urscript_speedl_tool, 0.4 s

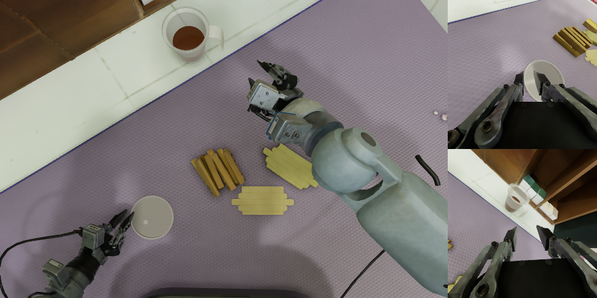R 70 654 214, -38 63 68, 39 -55 73, 42. L -255 840 -115, 37 68 63, 93 -27 -26, 21. Camera 879, 0 100 7, 100 0 0

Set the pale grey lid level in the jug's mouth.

speedl(in_tool([0.000, 0.000, -0.005, 0.00, 0.00, 0.00]), a=5) # right
rq_move(148) # right
speedl(in_tool([-0.004, -0.003, -0.001, 0.00, 0.00, 0.00]), a=5) # left
rq_move(205) # left
